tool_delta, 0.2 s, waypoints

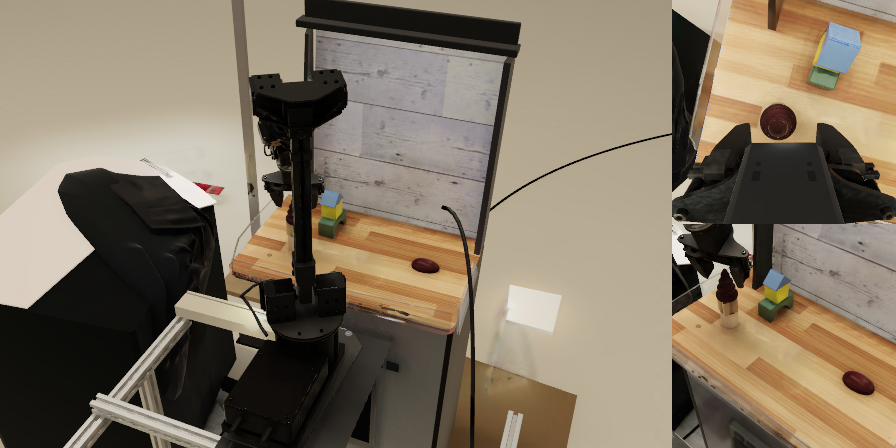R -64 615 935, 7 94 34, 99 -2 -12, 50. Camera 723, 0 58 81, 100 0 0

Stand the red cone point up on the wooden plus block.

R485498442502503500505
